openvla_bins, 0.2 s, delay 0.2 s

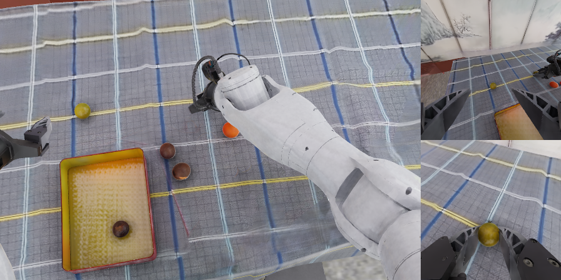R -3 -105 1009, -29 -13 95, 87 -46 20, 32. L -332 -38 740, 11 -50 86, 99 14 -5, 79. Camera 901, 0 -40 -92

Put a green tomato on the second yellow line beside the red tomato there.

128 128 127 128 128 128 101 128 128 128 128 128 128 255
